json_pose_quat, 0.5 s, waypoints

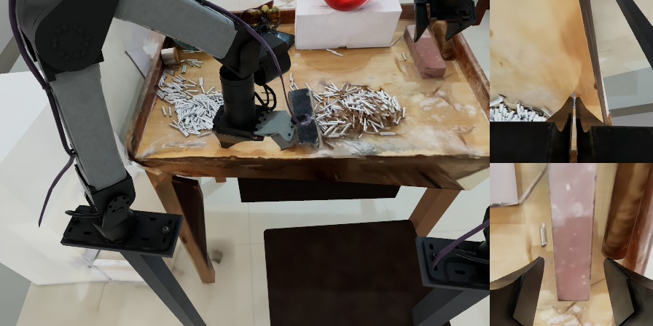R 548 -295 67, 46 5 -89, 9 -100 -1, 67. L 215 150 13, -1 2 -100, -99 17 1, 3. Camera -253 2 559, 60 15 -79, 14 -99 -8
{"right": {"position": [0.548, -0.295, 0.067], "rotation": [0.014, -0.971, -0.045, -0.236], "gripper": 0.067}, "left": {"position": [0.215, 0.150, 0.013], "rotation": [0.001, -0.644, 0.765, 0.009], "gripper": 0.003}}

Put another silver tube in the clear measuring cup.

{"right": {"rotation": [0.014, -0.971, -0.044, -0.236], "gripper": 0.068}, "left": {"position": [0.216, 0.148, 0.042], "rotation": [0.002, -0.643, 0.766, 0.008], "gripper": 0.000}}
